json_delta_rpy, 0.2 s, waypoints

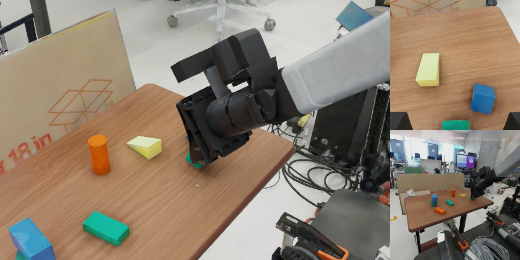R 525 -128 26, 75 -11 -66, -15 -99 0, 30. Camera 162 346 526, 50 -62 -60, -78 -62 0

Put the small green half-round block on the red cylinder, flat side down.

{"arm": {"position": {"x": 9.8, "y": 18.3, "z": 62.7}, "rotation": {"roll": -0.2, "pitch": 0.3, "yaw": -0.1}, "grip": 0.00}}
